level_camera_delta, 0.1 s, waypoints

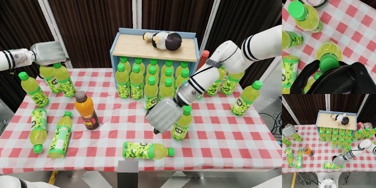R 78 538 332, 26 93 26, -63 37 -68, 45, tips -36 93 116, -53 129 134, -44 85 76, -55 85 59, -71 83 44. L -363 474 570, -12 98 19, 87 1 49, 30, tips 27 97 111, 49 122 134, 51 84 90, 60 82 69, 72 87 49. Camera 704, 0 76 65, 100 0 0

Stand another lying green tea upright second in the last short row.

R520540460505460487507t500501499i500499500 L500498500501500498470t500500500i500500500
